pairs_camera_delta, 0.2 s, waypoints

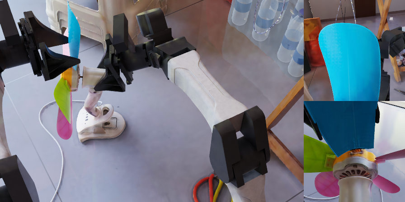R -129 -51 931, -95 22 23, -5 -80 60, 48. L -180 -110 834, 91 -30 30, 41 80 -44, 57. Camera 946, 0 -58 -82

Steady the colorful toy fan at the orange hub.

R: position x=+0 y=+0 z=+0 rotation rx=-0.1 ry=+0.0 rz=+0.0 grip=-43 | L: position x=-2 y=+5 z=+6 rotation rx=+0.8 ry=-0.1 rz=-0.2 grip=-40
